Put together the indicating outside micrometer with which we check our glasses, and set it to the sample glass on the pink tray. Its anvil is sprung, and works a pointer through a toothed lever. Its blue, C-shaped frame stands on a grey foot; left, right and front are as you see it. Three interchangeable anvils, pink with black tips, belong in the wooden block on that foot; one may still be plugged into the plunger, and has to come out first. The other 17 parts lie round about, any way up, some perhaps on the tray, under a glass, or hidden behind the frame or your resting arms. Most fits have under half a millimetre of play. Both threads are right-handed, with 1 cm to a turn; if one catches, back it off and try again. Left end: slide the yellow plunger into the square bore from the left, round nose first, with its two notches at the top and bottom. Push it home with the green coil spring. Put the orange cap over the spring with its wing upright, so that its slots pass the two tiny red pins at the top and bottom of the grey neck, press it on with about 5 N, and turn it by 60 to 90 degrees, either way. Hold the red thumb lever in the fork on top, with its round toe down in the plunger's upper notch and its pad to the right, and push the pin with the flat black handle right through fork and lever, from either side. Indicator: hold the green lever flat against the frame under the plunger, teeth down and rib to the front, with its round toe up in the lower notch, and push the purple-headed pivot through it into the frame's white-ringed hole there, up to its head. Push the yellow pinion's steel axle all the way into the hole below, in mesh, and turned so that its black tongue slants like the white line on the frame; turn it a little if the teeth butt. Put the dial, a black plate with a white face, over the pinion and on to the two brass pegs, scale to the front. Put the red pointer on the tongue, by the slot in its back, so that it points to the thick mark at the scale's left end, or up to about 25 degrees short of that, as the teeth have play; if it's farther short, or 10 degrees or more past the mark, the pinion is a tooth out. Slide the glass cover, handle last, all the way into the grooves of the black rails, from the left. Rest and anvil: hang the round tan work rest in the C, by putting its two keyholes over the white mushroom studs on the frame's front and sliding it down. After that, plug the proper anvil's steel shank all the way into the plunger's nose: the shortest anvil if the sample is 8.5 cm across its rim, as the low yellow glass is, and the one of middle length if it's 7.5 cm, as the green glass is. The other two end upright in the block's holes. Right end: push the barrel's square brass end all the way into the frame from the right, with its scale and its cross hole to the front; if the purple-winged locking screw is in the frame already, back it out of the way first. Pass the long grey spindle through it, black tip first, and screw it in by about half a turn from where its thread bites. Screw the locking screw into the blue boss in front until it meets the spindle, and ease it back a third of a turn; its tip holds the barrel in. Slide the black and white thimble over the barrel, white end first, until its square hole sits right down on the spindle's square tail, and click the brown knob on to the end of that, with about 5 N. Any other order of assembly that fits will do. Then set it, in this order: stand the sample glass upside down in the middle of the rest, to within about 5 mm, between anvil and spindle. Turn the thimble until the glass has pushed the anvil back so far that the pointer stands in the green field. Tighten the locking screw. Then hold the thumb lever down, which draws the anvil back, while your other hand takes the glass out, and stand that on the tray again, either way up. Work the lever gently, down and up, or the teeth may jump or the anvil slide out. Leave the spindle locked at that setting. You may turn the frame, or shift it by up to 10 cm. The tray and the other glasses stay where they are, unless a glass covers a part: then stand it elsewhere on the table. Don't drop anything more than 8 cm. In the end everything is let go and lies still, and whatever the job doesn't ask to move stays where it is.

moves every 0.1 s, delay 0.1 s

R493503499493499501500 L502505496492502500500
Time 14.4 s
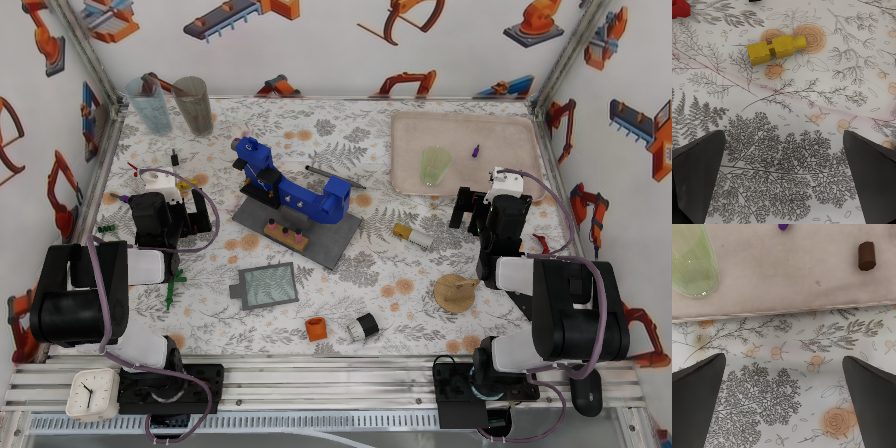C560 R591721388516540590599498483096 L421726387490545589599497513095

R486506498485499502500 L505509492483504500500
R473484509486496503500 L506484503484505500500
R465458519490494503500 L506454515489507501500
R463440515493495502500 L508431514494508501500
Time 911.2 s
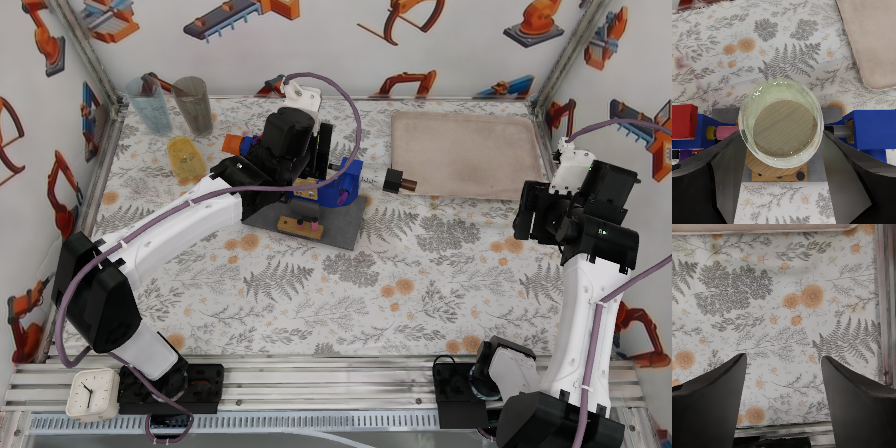C560 R598683356506572569600500491060 L494676392524547585597498474059

L494507489496500503490
L495506489496500503490
L495506489496500503490
L496505491496500502490
L496505491496500502490
L497505493497500502490
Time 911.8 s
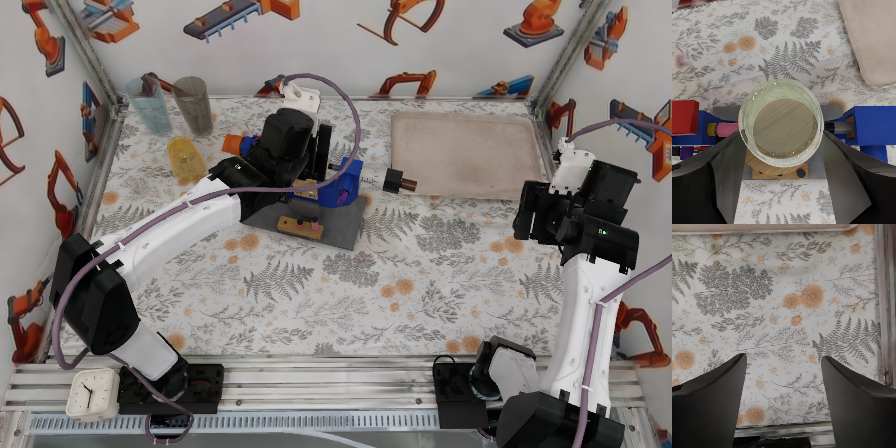C560 R598683356506572569600500491060 L494676391524547585597498474059

L497505495497500502490
L498505496
L498505497
L498505498
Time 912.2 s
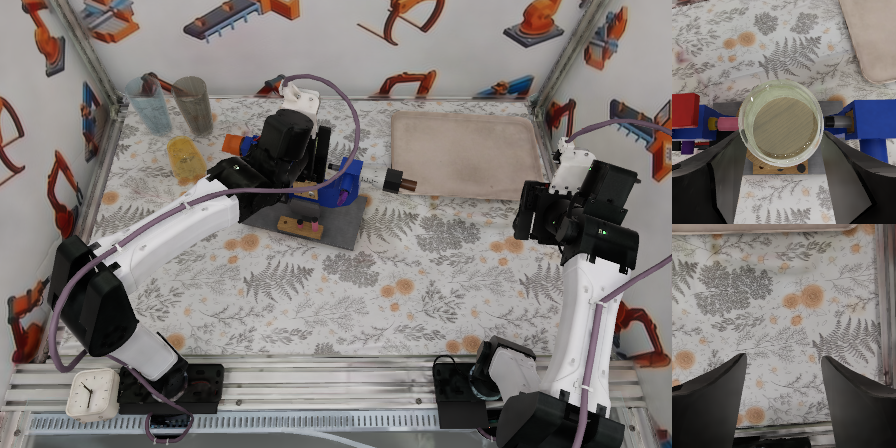C560 R598683356506572569600500491060 L494676390524548584597498474059

L498505498
L499505499
L499504499
L499504499
L499504499
L499504499
L499504499
L499504499
L499504499
L498504499498499501514
L498504499498499502506
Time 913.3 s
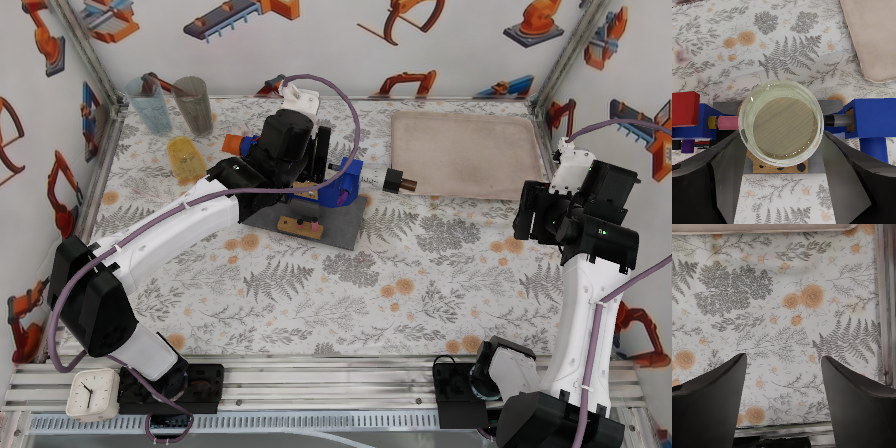C560 R598683356506572569600500491060 L493676389524549584597498474059

L499503499498499502515
L506484512507499496507
L512470519512499492510
L513466521514499490500
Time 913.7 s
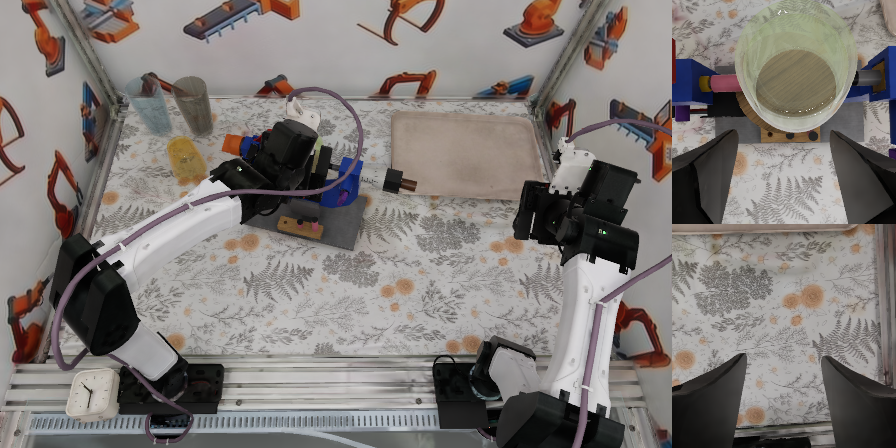C560 R598683356506572569600500491060 L490686384518562576596504474075

L513466521514499490500
L513466521514499490500
L513466521514499490500
L513466521514499490500
L513466521514499490500
L513467520513499490500
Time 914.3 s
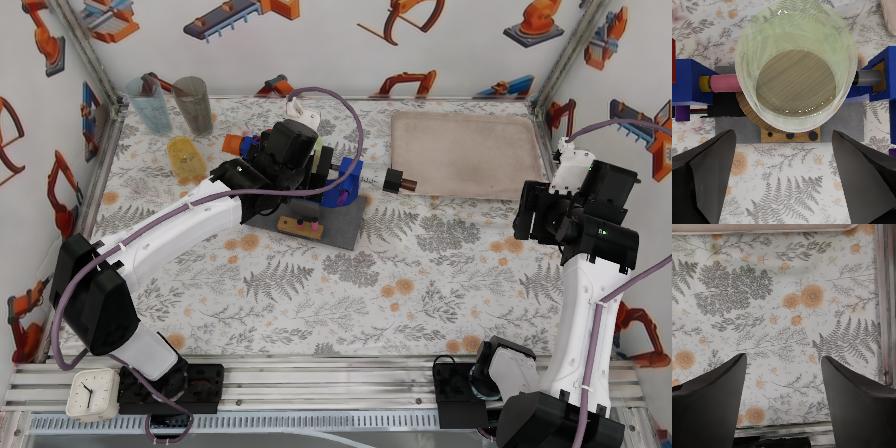C560 R598683356506572569600500491060 L490686384519562576596504474078

L512468519513499491500
L511472517511499492500
L508478514509499494500
L506484510507500495500
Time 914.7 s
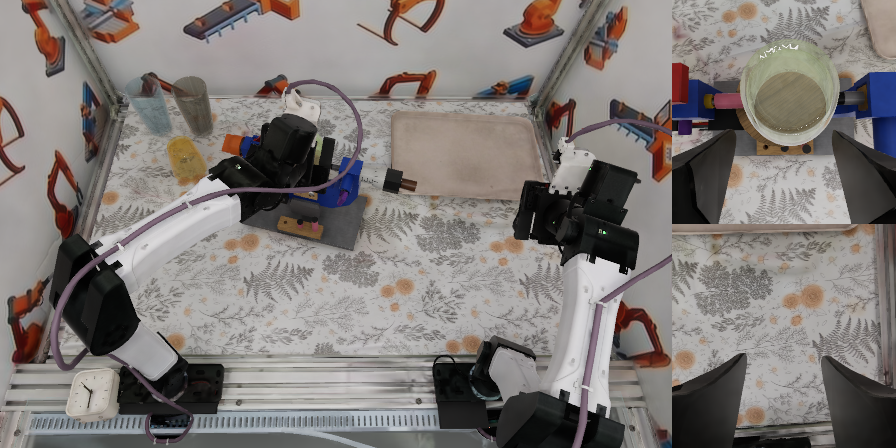C560 R598683356506572569600500491060 L492681387521556580597501474078

L504490508505500497500
L502494505503500498500
L501498502
hold
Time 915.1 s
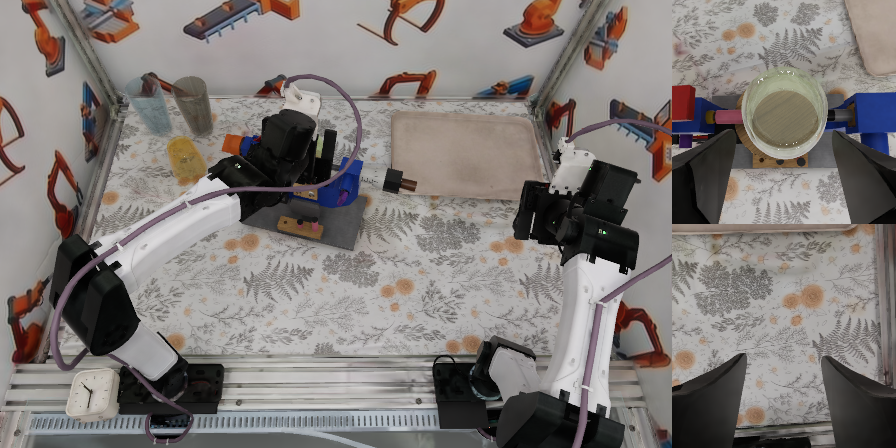C560 R598683356506572569600500491060 L494677389523551583597498474078

hold
L499502500
L499502499
L499502499
L499502499
L499502499
L499502499
L499502499
L496501493499500502500
L493501487498499502500
L490496480498499502500
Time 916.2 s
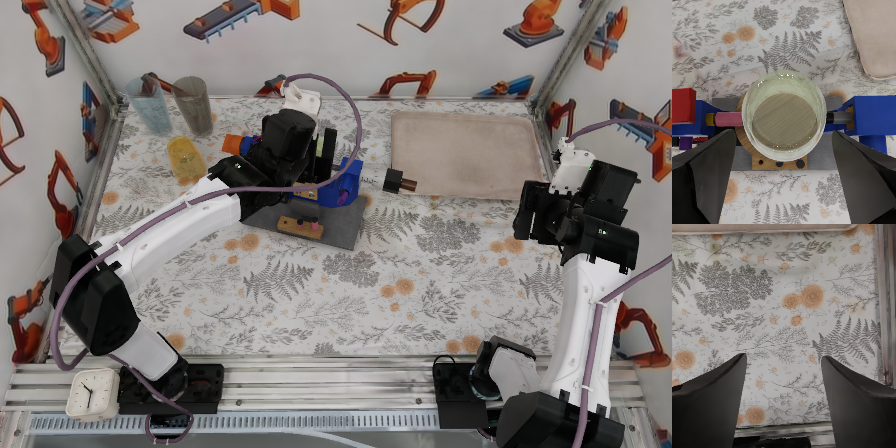C560 R598683356506572569600500491060 L494677389523550583597498475078

L489493473498499502500
L490492473
L490488468498500501500
L490487463498500500500
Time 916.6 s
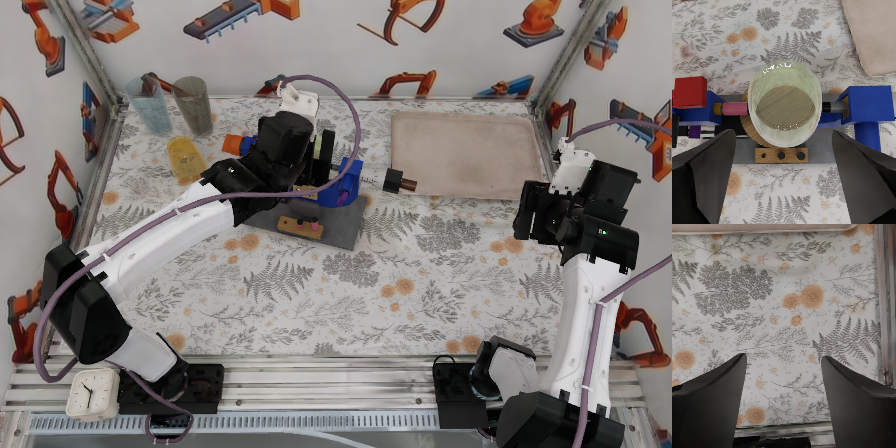C560 R598683356506572569600500491060 L492673385523549584597499474078

L491492468
L491497477
L491506487496499501500
L493512490495499502500
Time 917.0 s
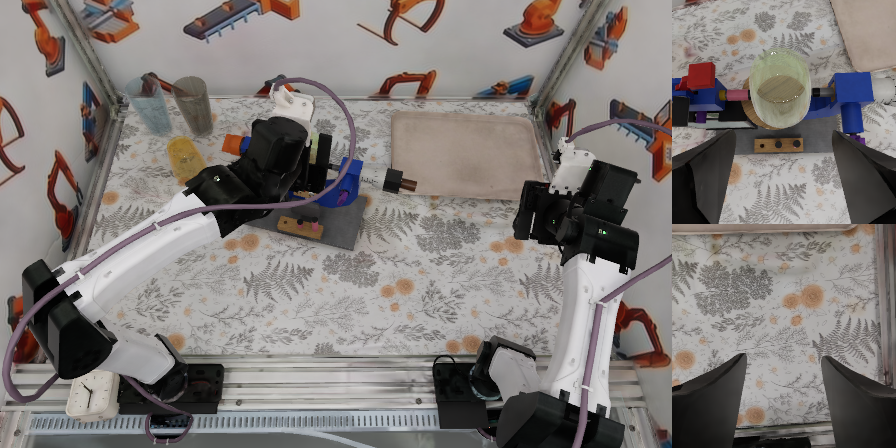C560 R598683356506572569600500491060 L492667379524547585596499473078

L494511491495499502500
L495508492496499501500
L497503494
L498500496
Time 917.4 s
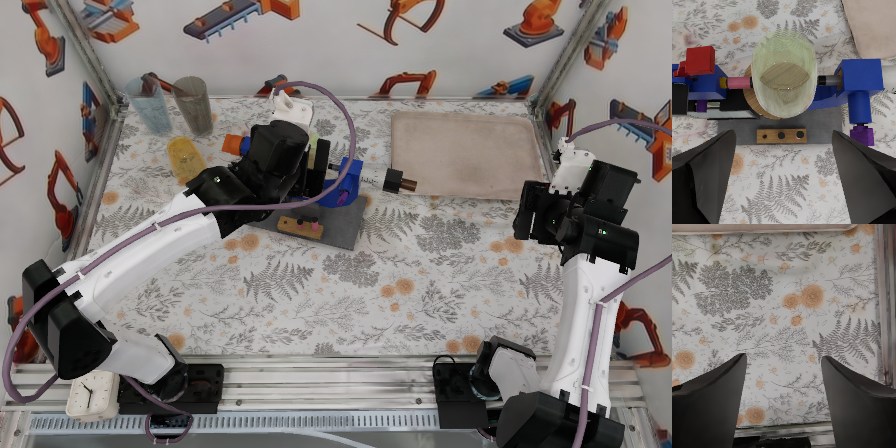C560 R598683356506572569600500491060 L490670377523551583597499474078

L500498498
L501498500
hold
hold
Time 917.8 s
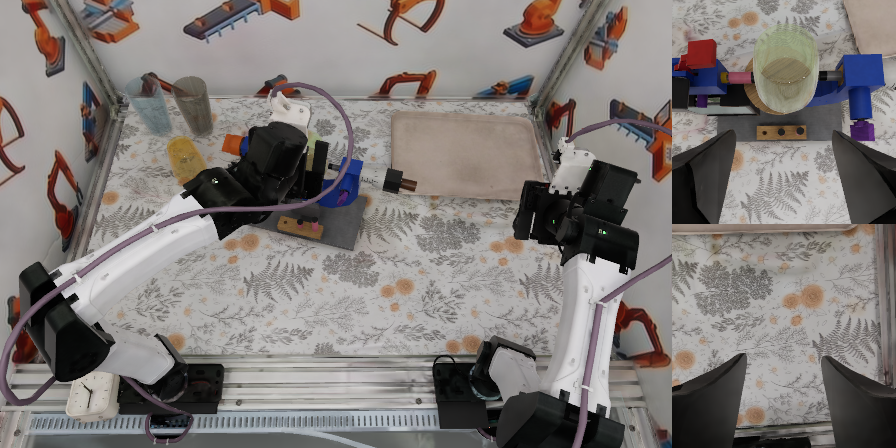C560 R598683356506572569600500491060 L490670376523551583597499474078

hold
R499501499502493498519
R498503498505485496519
R496503497508478494512
R492505497510473493500
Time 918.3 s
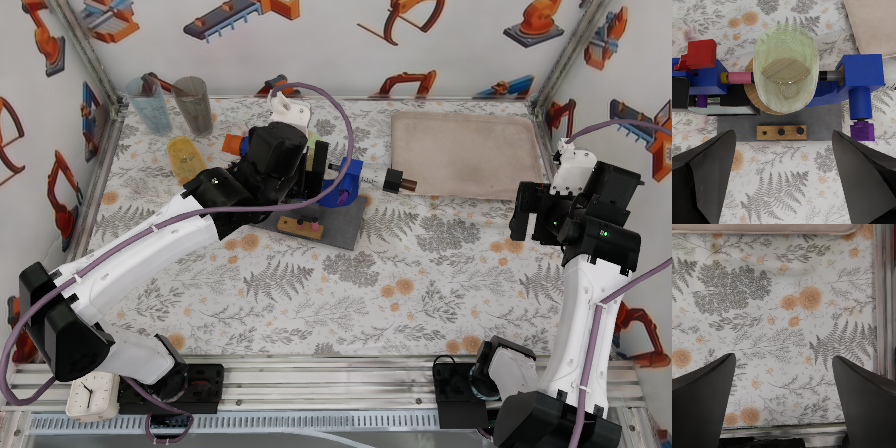C560 R599683355505571571600498495079 L490670376523551583597499474078

R488504500512470491500
R487502503514469490500
R491499511516472489500
R495496519517475487500
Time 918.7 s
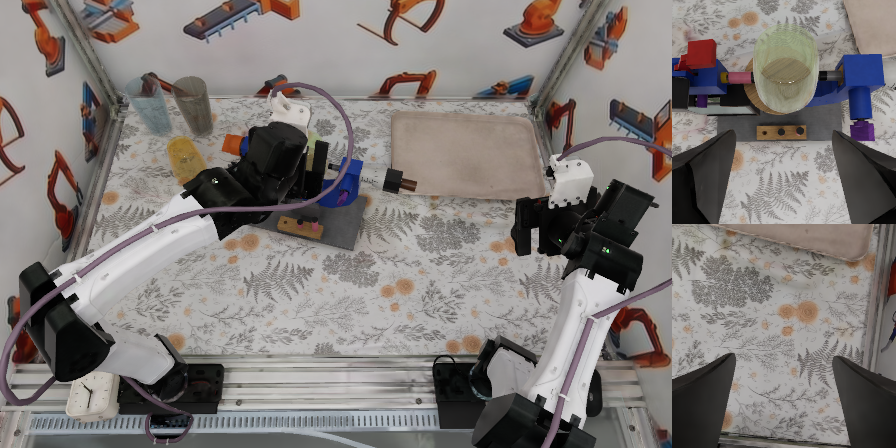C560 R599683354494563577598489517079 L490670376523551583597499474078

R496495528517476487500
R495496533517476486500
R493498537517476487500
R490500538516475487500
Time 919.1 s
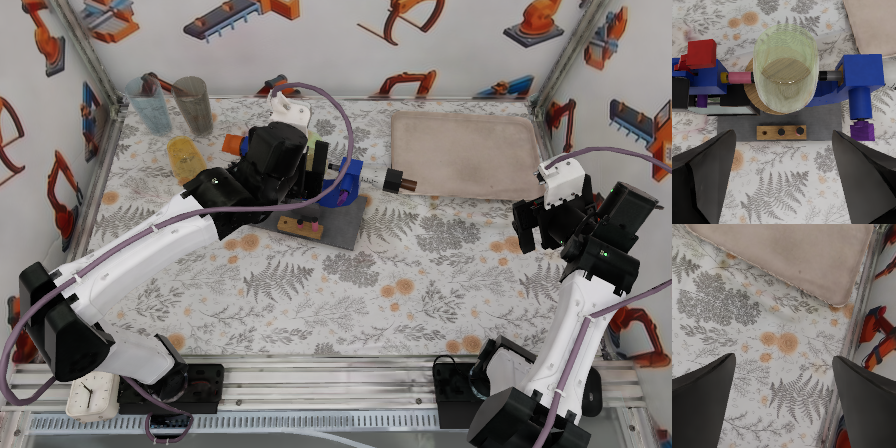C560 R600681362485551585589470533079 L490670376523551583597499474078

R486501537516475487500
R484499536517475487500
R481498533518475487500
R479498532519475487500
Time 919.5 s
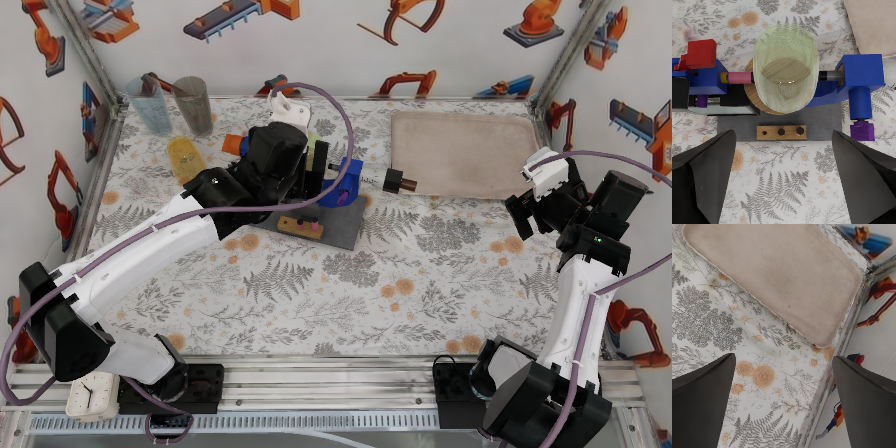C560 R598682372475544586579458545079 L490670376523551583597499474078

R477500530519476487500
R476501528519476487500
R474500525519476487500
R473500523519477487500
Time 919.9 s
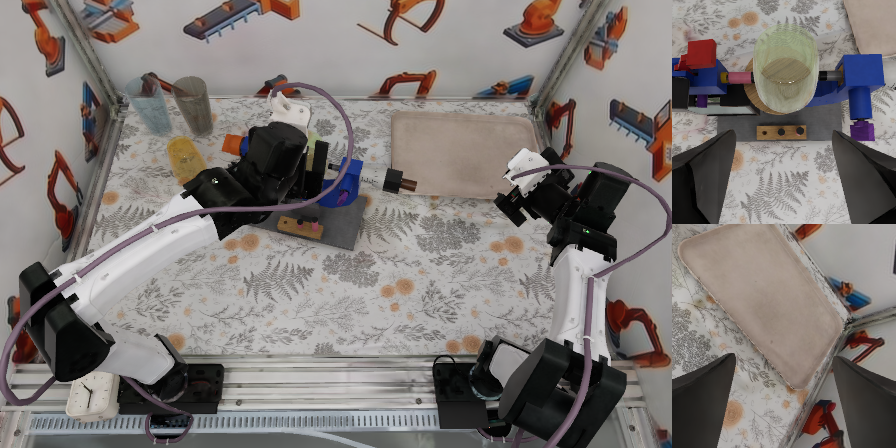C560 R593682382462534586563442551079 L490670376523551583597499474078

R471500520520477487500
R470501518520477487500
R469502515520477487500
R468502512520478487500
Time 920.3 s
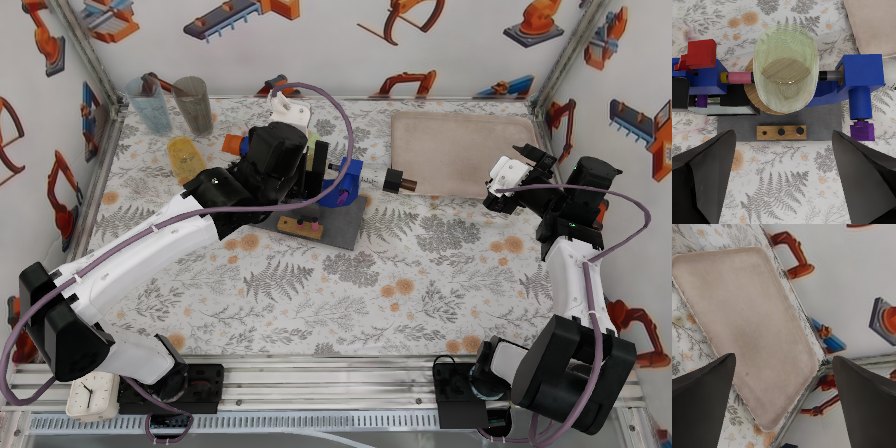C560 R587681389450525583545426550079 L490670376523551583597499474078

R466503508521478488500
R466503506521478488500
R465504503521478489500
R465503501522479489500
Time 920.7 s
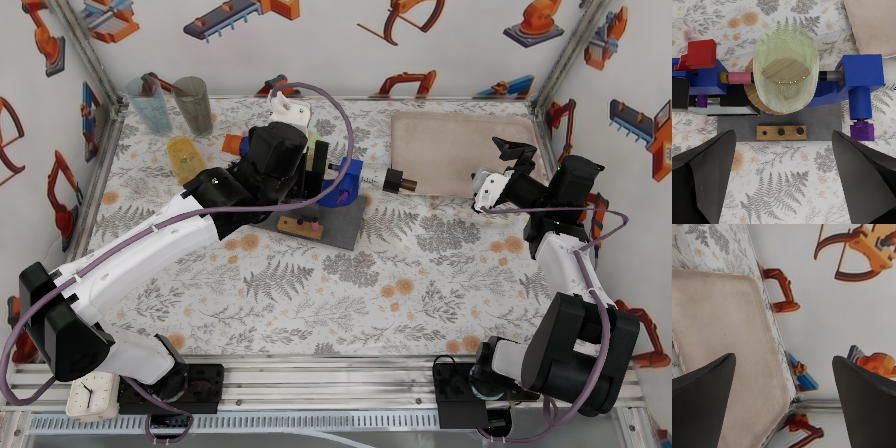C560 R579681393438517576528414542079 L490670376523551583597499474078

R464504497522479489500
R464504495522479489500
R464505492522480489500
R464506489522480490500
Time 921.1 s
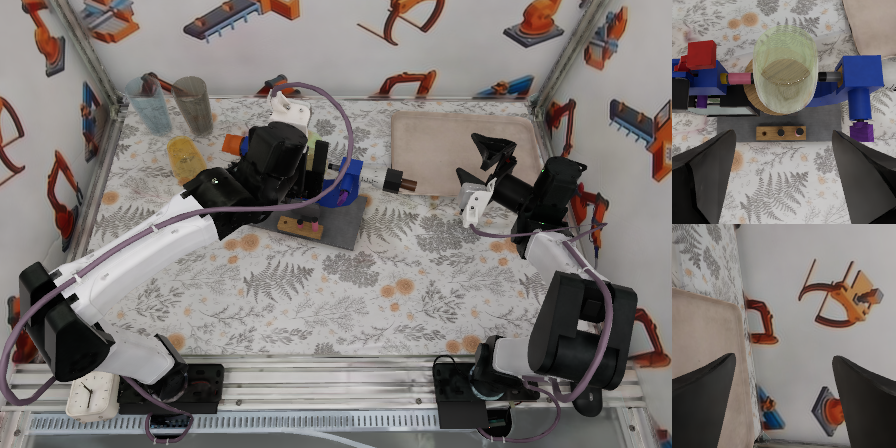C560 R570681395427510567512405527079 L490670376523551583597499474078

R464508485522480491500
R464508483523480491500
R465508480523480491500
R465507478523481491500
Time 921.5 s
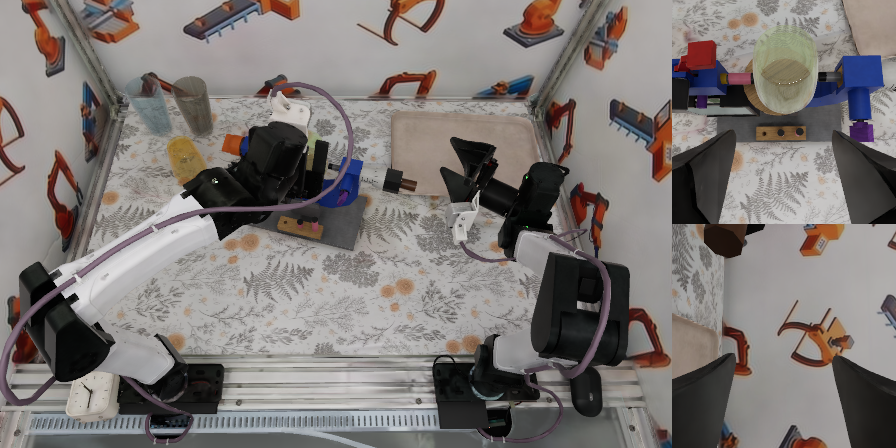C560 R560683393416503554499400505079 L490670376523551583597499474078

R466507475523481492500
R469509474522482493500
R476510478517486495500
R480511480512488496500
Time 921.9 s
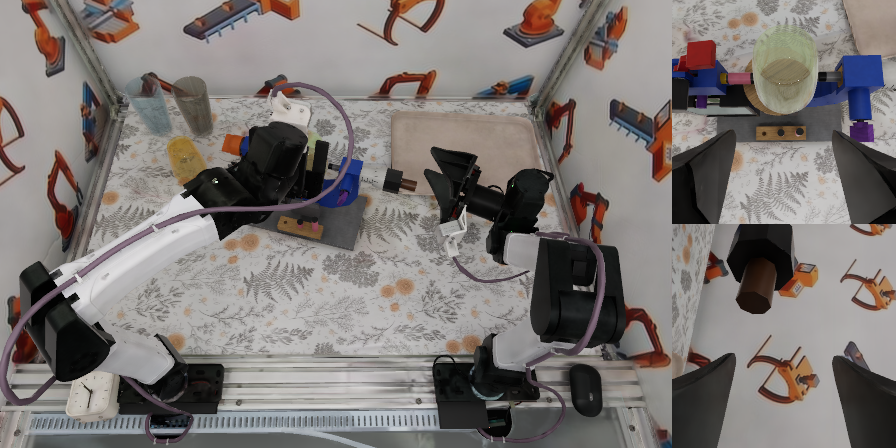C560 R552683389409500542494401486079 L490670376523551583597499474078

R483511481509490497500
R484514481506491498500
R486517483503492498500
R487516484502493498500
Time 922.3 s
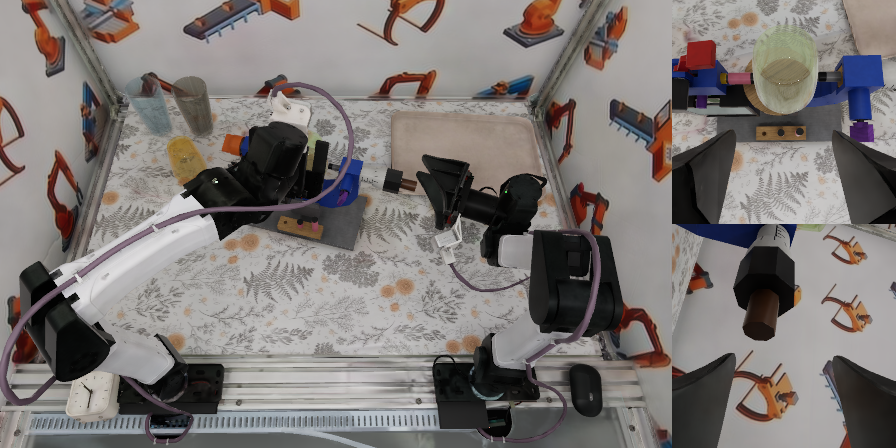C560 R548683386407498536493404475079 L490670376523551583597499474078

R488515485502493498500
R488517485501493499500
R488518485500493499500
R490516487499494499500
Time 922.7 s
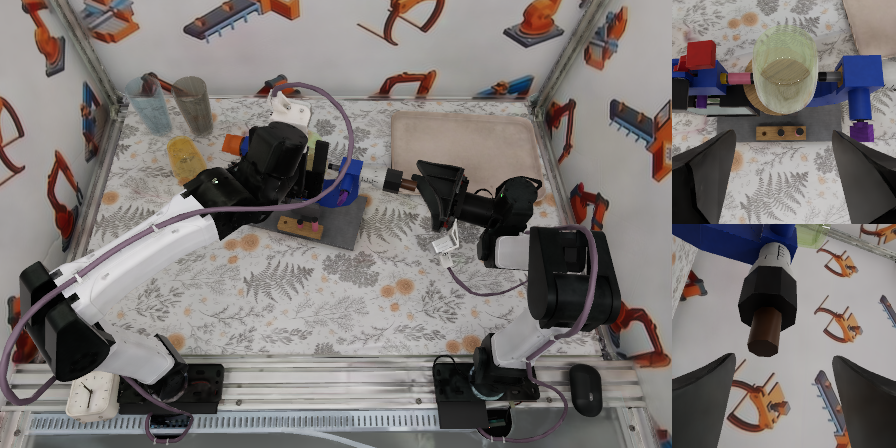C560 R546684384405498532492405470079 L490670376523551583597499474078

R492513488498495499500
R494513490498496499500
R495513491497497499500
R495513491496497500500
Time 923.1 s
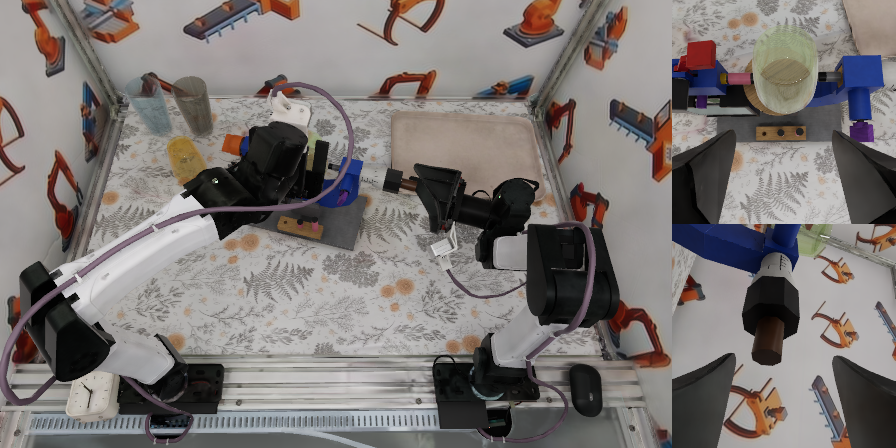C560 R545685383405498530492406468079 L490670376523551583597499474078

R495513491496497500500
R496512492496497500500
R498508496497498500500
R499504498
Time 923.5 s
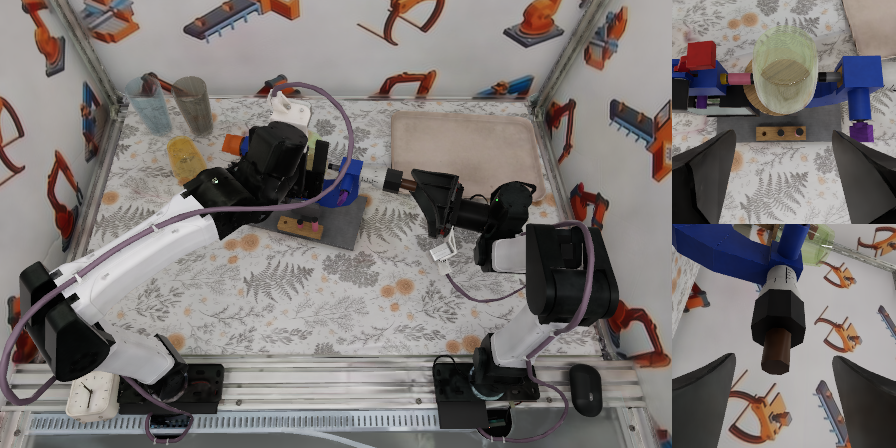C560 R544687381404498527493405470079 L490670376523551583597499474078

R500502499
R500502500
hold
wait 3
R498501507497505501478
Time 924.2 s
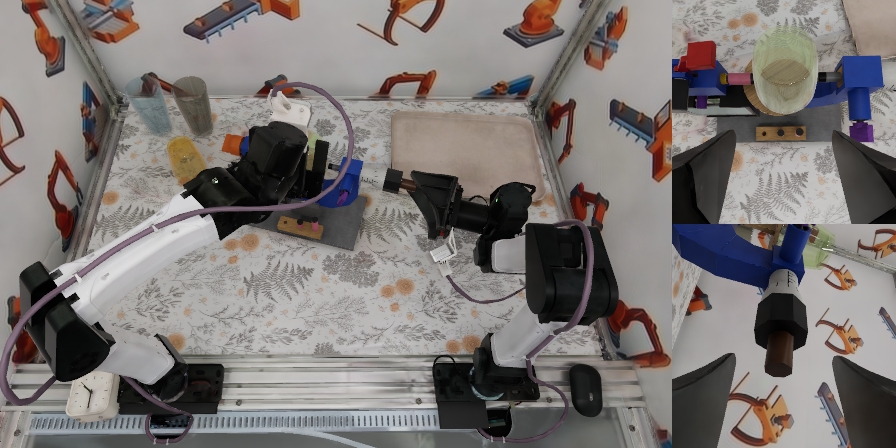C560 R544688381404499527493405470079 L490670376523551583597499474078

R496502513494510502478
R492502510494508502486
R492502508495506501500
R493500505496503501500
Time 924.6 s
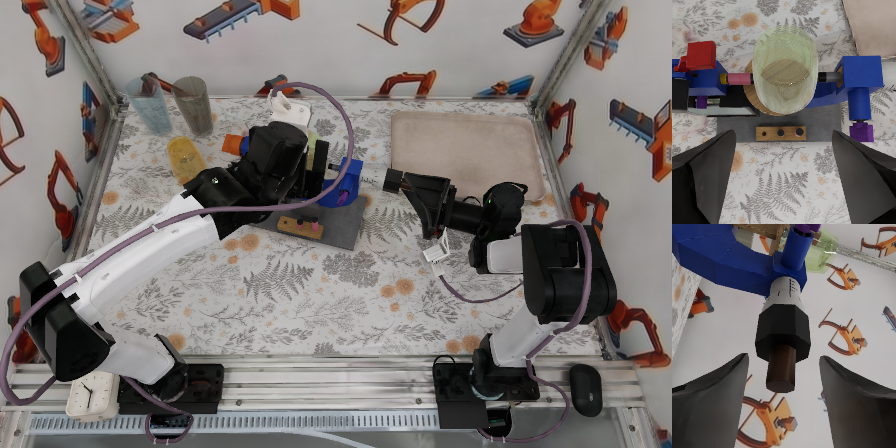C560 R540688381404499528493404472057 L490670376523551583597499474078

R496499505497503501500
R496498506499502501500
R496497507
R495497508499502501500
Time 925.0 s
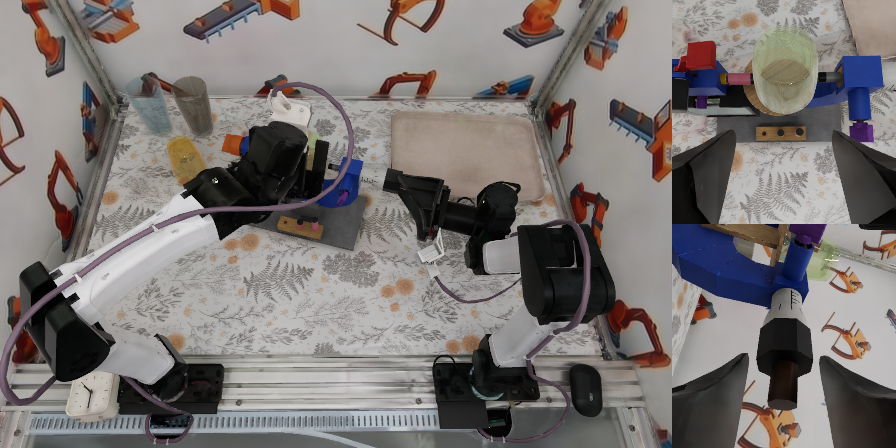C560 R538689381404499527494404474057 L490670376523551583597499474078

R495495510500501501500
R496495511
R498493512
R500490511501503501500
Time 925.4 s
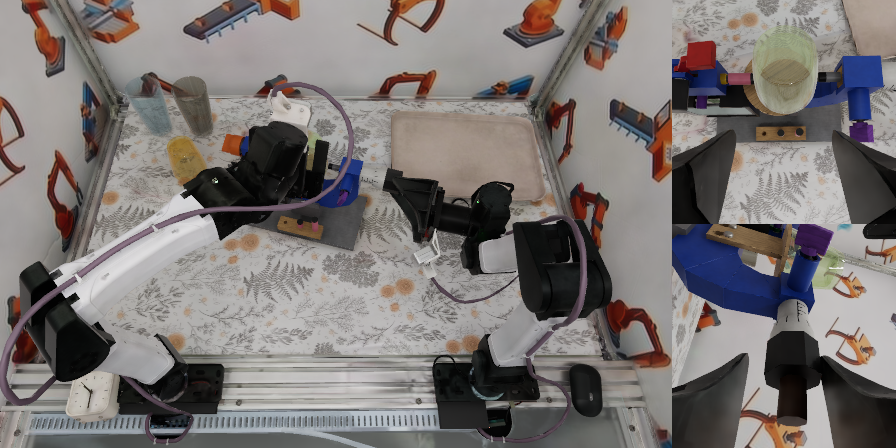C560 R535691380403500524494403476057 L490670376523551583597499474078

R501489511502503501500
R502490511502503501500
R502490511501503501500
R502490510501503501500
R502492509501503501500
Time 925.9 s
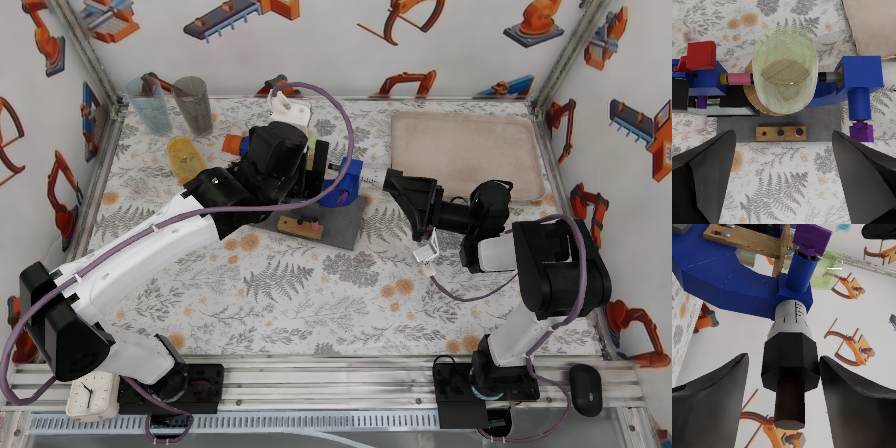C560 R535690381403499525494403475057 L490670376523551583597499474078

R502496505
R501498503
R501498502
R500498501
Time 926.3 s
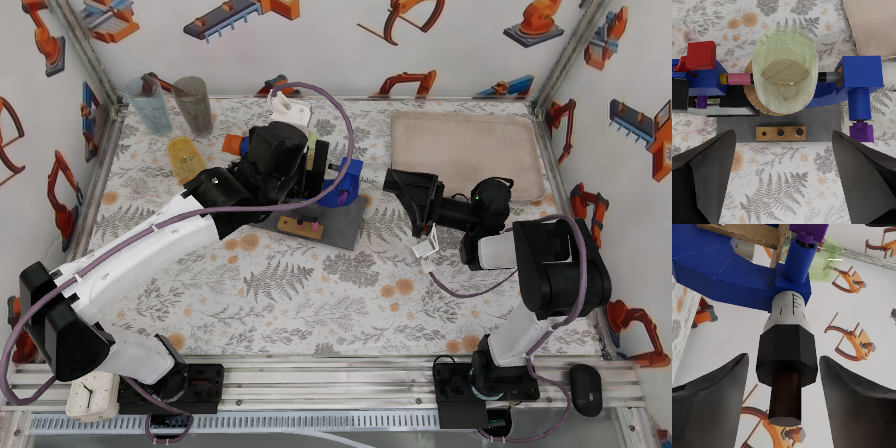C560 R535689383404499527494403476057 L490670376523551583597499474078

hold
hold
hold
R500499499501500500460
R500499499501500500460
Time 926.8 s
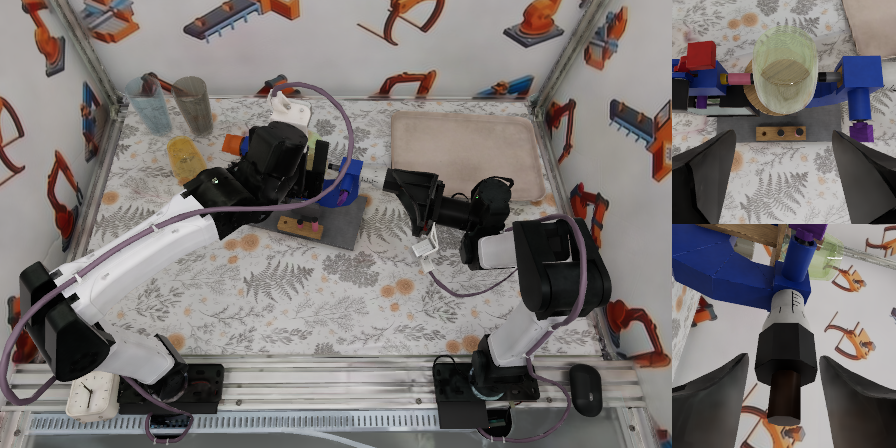C560 R535689383404499527494403475050 L490670376523551583597499474078

R500500499501500500460
R500501499500500500460
R500501499499500500460
hold
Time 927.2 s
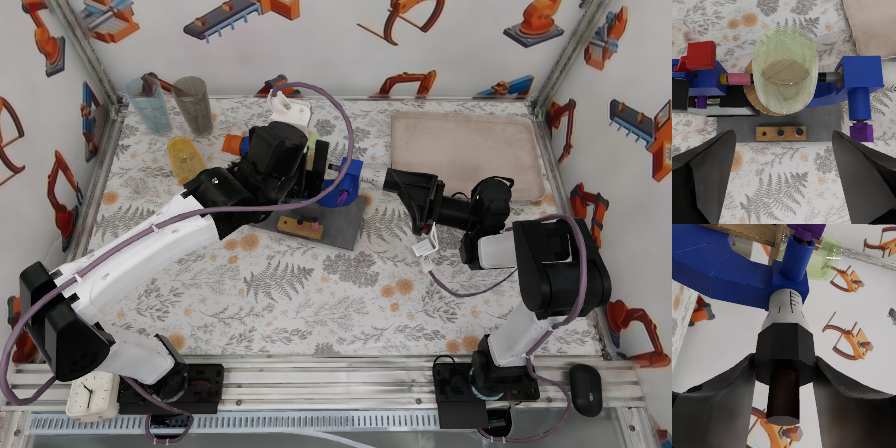C560 R535688383404498527494403474043 L490670376523551583597499474078

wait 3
R500501499478500505490
R499501499457500511490
R499500499439500516490
R499501500429499519490
R499501501424499520490
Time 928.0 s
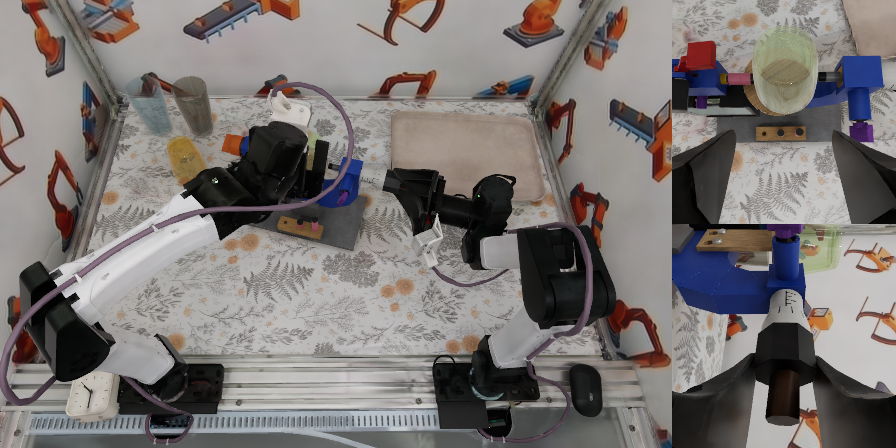C560 R535689383404499528504401510043 L490670376523551583597499474078

R498501500422499521490
R499501499420499521490
R499501499420499521490
R499501499419499521490
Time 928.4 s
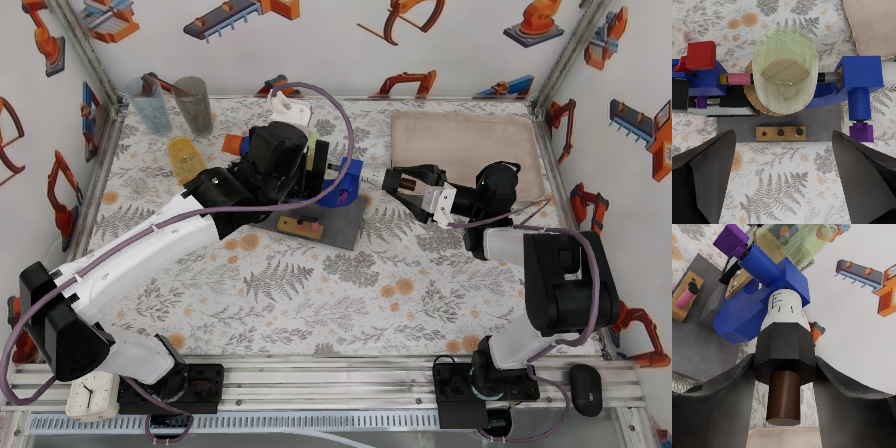C560 R535689383404500527520434572043 L490670376523551583597499474078

R499502499419499521490
R499502499420499521490
R499501498420499521490
R499501499420499521490
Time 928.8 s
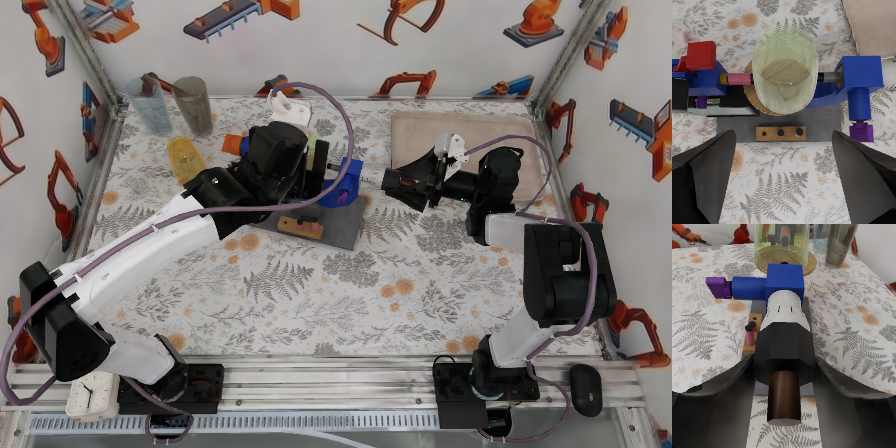C560 R534690383404501526526506596043 L490670376523551583597499474078

R499501499420499521490
R499501499420499521490
R499501499421499521490
R499501499421499521490
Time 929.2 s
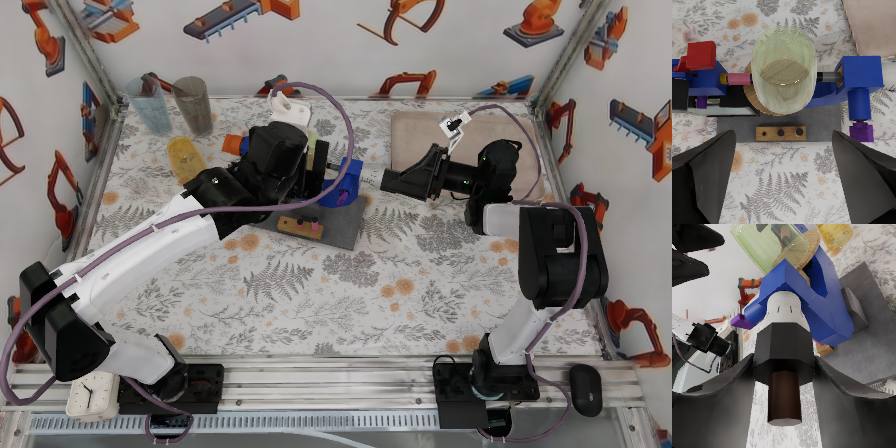C560 R534689382403501525518575564043 L490670376523551583597499474078

R500501499421499521490
R500501499442498515490
R500501500464499510490
R500501499482499505490
